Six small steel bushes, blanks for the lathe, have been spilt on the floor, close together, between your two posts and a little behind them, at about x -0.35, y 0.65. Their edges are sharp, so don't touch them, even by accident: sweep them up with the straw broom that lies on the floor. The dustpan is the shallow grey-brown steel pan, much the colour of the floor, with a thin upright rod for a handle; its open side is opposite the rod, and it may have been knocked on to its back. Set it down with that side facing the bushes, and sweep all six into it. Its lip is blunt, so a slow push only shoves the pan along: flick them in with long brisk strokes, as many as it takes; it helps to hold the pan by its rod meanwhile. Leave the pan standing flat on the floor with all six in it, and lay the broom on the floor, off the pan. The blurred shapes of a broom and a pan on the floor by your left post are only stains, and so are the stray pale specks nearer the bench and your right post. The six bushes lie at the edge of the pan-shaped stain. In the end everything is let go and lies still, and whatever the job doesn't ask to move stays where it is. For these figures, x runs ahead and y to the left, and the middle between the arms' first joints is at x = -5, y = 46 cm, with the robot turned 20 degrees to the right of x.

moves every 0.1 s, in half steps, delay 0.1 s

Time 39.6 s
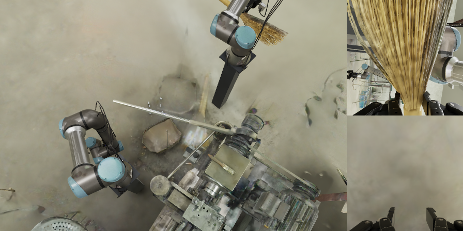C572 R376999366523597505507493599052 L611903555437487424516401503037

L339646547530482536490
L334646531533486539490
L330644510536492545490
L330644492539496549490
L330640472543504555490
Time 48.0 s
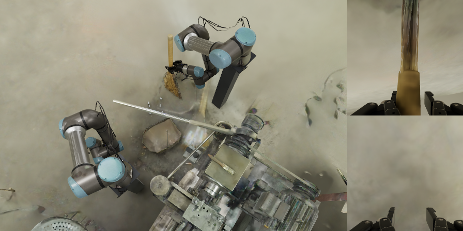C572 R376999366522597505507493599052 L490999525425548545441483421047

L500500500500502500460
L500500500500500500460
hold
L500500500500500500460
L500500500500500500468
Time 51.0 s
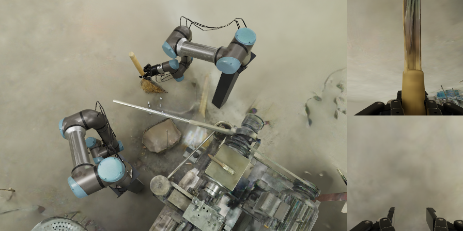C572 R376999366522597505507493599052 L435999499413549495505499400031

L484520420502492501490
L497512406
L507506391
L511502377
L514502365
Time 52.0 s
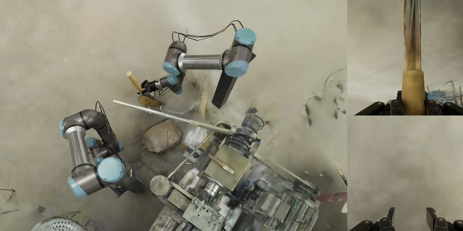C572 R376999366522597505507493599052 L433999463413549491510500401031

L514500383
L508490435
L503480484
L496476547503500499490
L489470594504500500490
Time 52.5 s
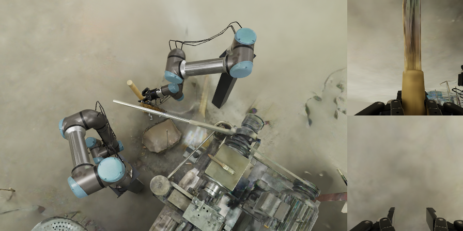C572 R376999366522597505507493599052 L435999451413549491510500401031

L486472644509500500490
L487474677512500499490
L493476702515500500490
L499480716515500500490
L508482711514500502490
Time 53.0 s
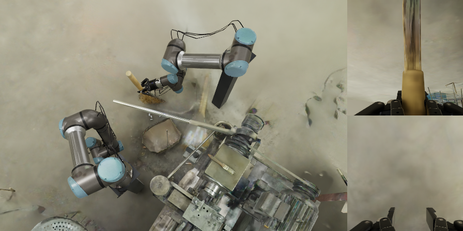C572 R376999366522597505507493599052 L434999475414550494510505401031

L516484704514500502490
L520486675512500503490
L521488649512500503490
L516490604508500502490
L511492567
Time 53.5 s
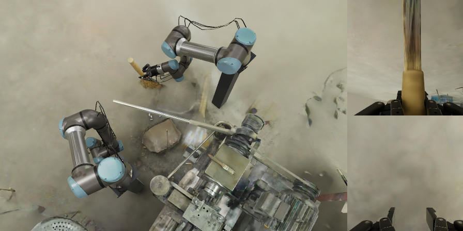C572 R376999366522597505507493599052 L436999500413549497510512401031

L505494537
L502496521
L499496511
L499496506
L498496504
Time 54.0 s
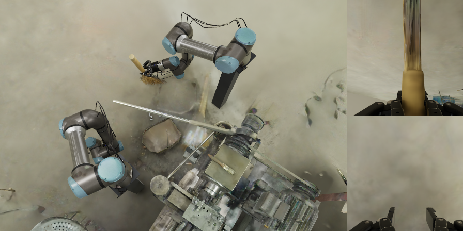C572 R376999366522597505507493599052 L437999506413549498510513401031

hold
hold
hold
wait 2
L501502498520490500490
L501502498539478502490
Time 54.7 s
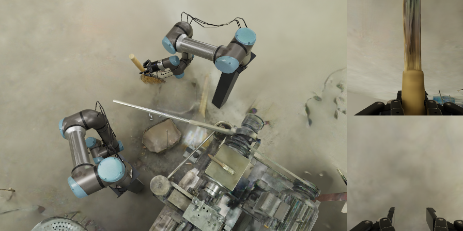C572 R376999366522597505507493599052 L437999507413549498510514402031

L503512499561466502490
L504522500578456503490
L506534501585452502490
L510544502588452501490
L510544502581456502490
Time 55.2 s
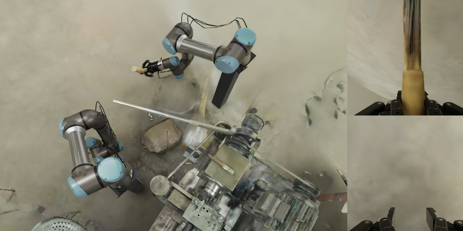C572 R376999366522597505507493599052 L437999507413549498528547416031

L510542502572460501490
L508532502552472502490
L506522501533482500490
L504514500518490499490
L504510500509496500490
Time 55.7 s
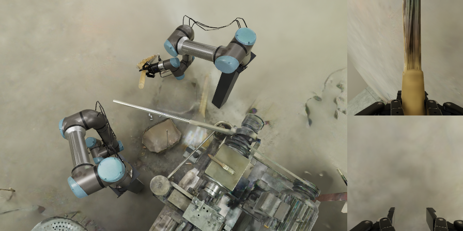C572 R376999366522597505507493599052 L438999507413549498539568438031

L490506350457500493490
L475504211408502488490
L476504209407504488490
L503500118378506472490
L531500067365506459490
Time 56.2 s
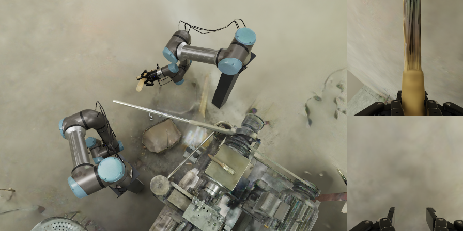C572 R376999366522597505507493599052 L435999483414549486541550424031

L536500136388506461490
L588498091377508443490
L627498063371508427490
L617498142395506436490
L560498323447502467490
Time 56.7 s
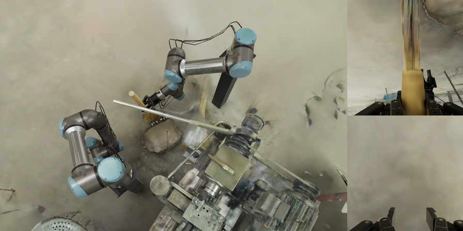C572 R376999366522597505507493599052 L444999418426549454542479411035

L495500502499500502464
L469500572519498516461
L462500586525500518463
L472478571516500512467
L479454554508500506468
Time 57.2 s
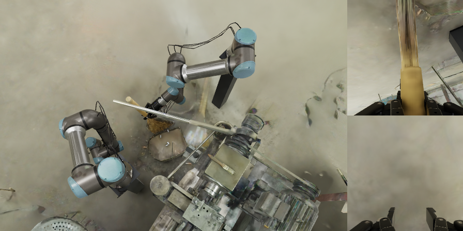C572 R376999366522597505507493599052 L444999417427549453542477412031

L480444581509504504468
L478436613509508504468
L480450658515516505490
L482464692519520507490
L482480714523524506490
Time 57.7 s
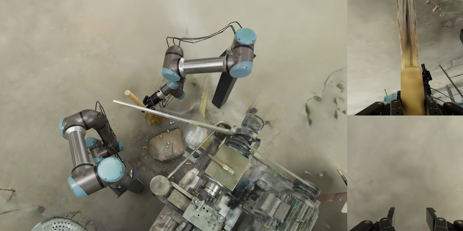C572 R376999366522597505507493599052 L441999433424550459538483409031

L485490727525526507490
L486498734525528507490
L487502738527528508490
L488504739527528508490
L488506739527528508490
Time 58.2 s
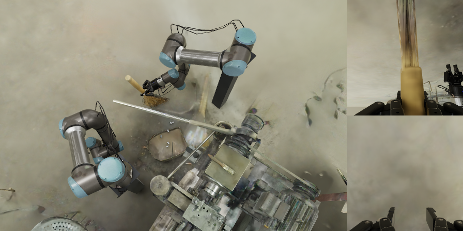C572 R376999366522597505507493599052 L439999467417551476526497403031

L490506727525526507490
L492508712523526506490
L495508678520522505490
L495508648516518503490
L498506600510512502490
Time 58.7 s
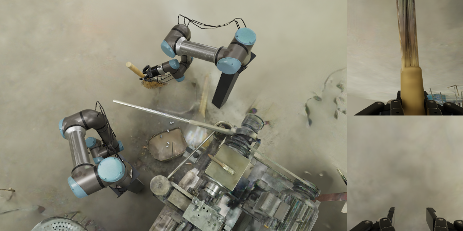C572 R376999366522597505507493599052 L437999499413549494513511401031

L499504564506508501490
L501504536
L501502516
L503502508
L503502503
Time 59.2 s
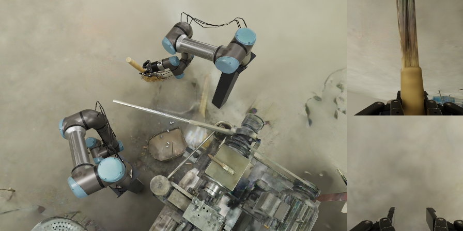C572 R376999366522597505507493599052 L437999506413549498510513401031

hold
hold
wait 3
L510500489496512500490
L517500482493522501490
L537500468486542507490
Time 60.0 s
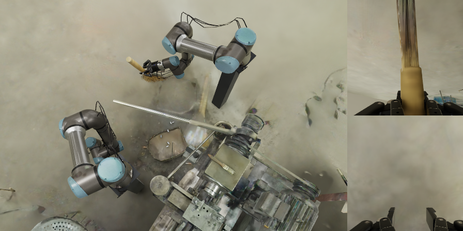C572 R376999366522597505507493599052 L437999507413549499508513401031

L554498459480558510490
L568500457476566518490
L577502457474568523490
L566514467479554521490
L553524476484540519490
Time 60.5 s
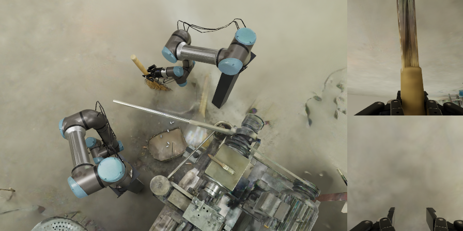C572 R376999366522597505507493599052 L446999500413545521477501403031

L533522486490524513490
L519516493494514508490
L509508495497508505490
L503504497
hold
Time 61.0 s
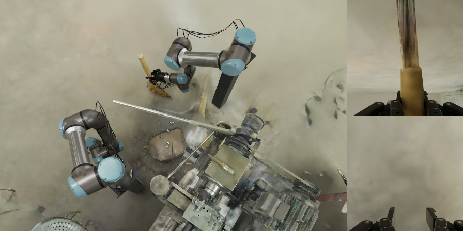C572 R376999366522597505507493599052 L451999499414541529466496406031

hold
hold
L497500501
L497502501
hold
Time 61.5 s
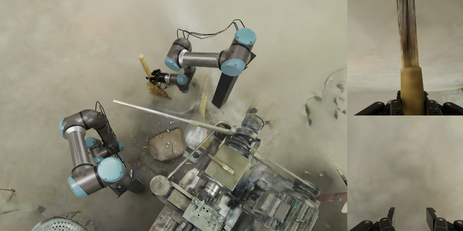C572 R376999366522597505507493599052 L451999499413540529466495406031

L500506500
L500508500
L500508500
L500508500
L500506500
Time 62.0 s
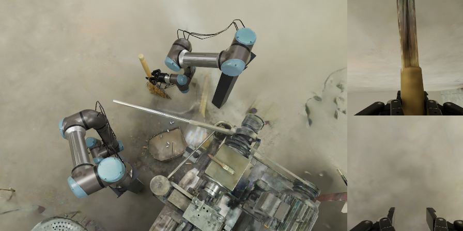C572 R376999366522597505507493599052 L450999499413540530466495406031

L502508501
L503508499
L500500500
hold
L500498500
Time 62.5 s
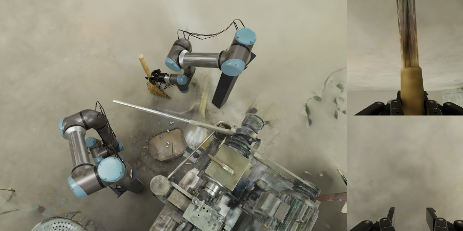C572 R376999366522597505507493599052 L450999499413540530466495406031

L497496501
L497496503
L497496503
L497496503
L497496503
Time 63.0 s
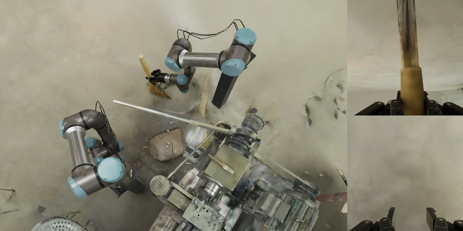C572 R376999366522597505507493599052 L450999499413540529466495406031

L497496501
L497498501
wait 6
L500492500512494497490
L500484500525490494490
L500482500545480488490
L502482501559472481490
L502492501576464474490
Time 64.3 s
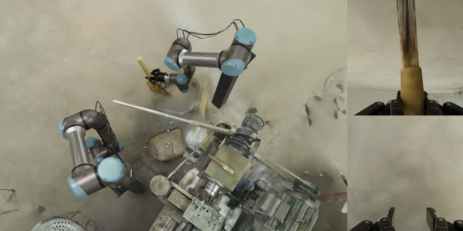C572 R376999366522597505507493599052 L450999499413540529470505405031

L503500499587460470490
L502508501592458468490
L503514499592458468490
L504516500584460471490
L507518499574464473490
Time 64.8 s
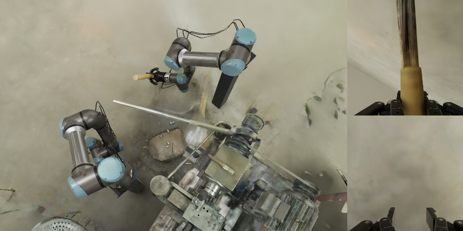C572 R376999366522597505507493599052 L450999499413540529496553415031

L505514498553474481490
L504510500535484487490
L503508499519492493490
L503506499511496496490
L496506352456494508490
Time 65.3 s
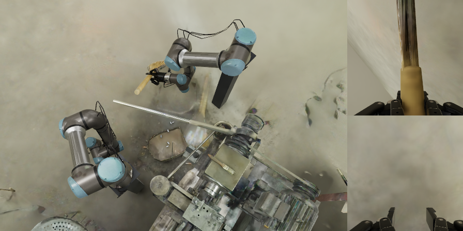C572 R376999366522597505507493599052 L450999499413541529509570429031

L495504348452494509490
L489504215406490518490
L493502254418492515490
L521500164385492511490
L526500234410492505490
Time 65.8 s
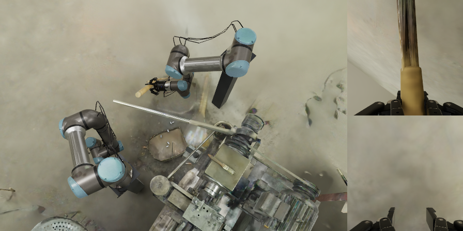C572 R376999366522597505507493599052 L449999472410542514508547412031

L556500160382490498490
L551500233407492497490
L604500167382492483490
L592500240406494483490
L639502181384490470490
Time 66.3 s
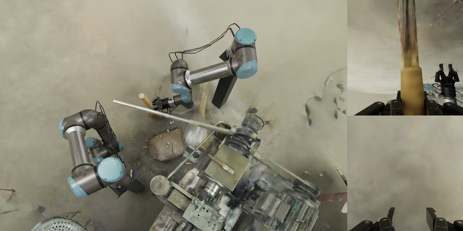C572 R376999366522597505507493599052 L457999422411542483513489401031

L617502252409492473490
L546500396461496489490
L474500547517502506490
L451502596534504511490
L451500596534504511490
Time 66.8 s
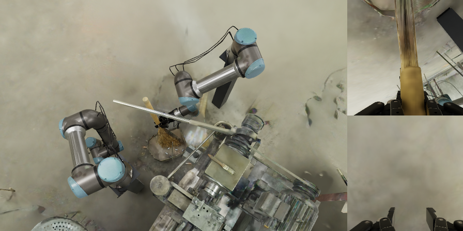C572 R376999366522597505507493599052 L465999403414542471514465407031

L465478576523504508490
L478454556512502503490
L481442584510506502490
L478436613511512501490
L475450658515520500490
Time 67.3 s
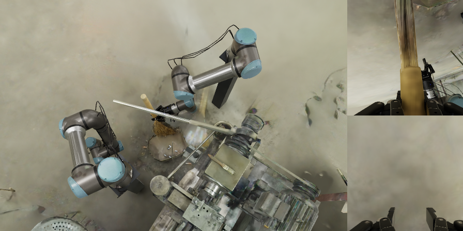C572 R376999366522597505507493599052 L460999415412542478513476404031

L474464691520526500490
L473478715524530500490
L474488728527532499490
L473496734527534499490
L474500737529534500490
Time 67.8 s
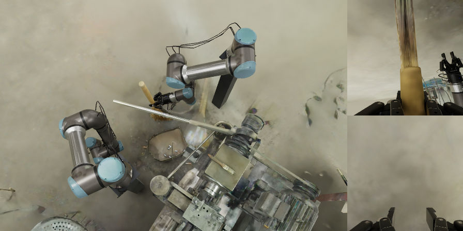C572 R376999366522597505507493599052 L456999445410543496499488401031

L474502737529534500490
L475502740529536500490
L477504725527534499490
L481506712525532498490
L486506679521526498490
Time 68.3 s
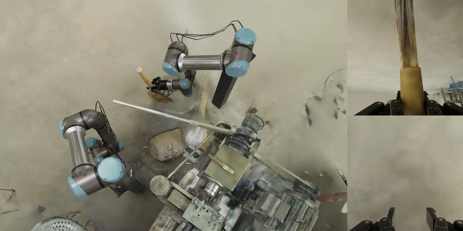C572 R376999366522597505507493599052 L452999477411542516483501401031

L488506649518522499490
L492504602512514499490
L497504565507510499490
L499502535503506499490
L501502516
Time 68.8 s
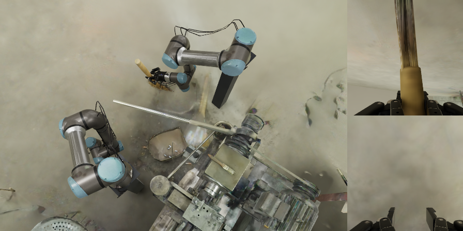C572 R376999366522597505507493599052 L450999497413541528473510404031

L501502507
L501502503
hold
hold
hold
hold
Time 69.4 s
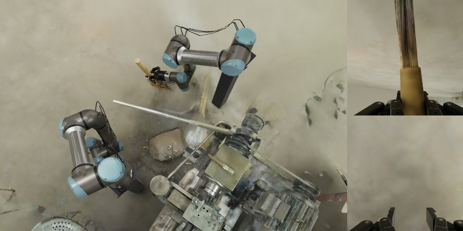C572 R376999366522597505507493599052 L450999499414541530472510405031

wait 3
L500480500
L500462500
L507466508509500491490
L515476516516502481490
L534514527527502466490
